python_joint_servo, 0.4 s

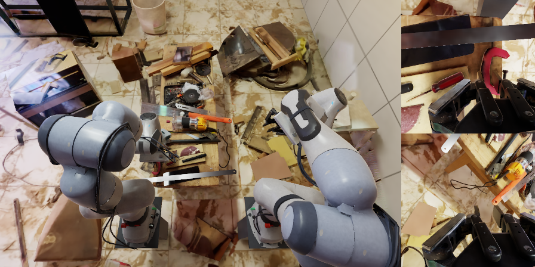R joints -15 -40 -1 -162 32 121 11, 339 -295 251, 17 44 -88, 65 62 44, 30. L joints 12 -3 -27 -168 -11 150 -7, 244 236 19, -28 0 -96, -4 100 1, 22. Camera -164 11 1118, 48 0 -88, 0 -100 0
right.servo_j([-0.267, -0.704, -0.011, -2.830, 0.563, 2.109, 0.190])
right.gripper.move(0.030)
left.servo_j([0.216, -0.053, -0.479, -2.939, -0.193, 2.620, -0.120])
left.gripper.move(0.022)

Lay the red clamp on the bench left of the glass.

left.servo_j([0.217, -0.043, -0.478, -2.932, -0.190, 2.623, -0.120])
left.gripper.move(0.000)
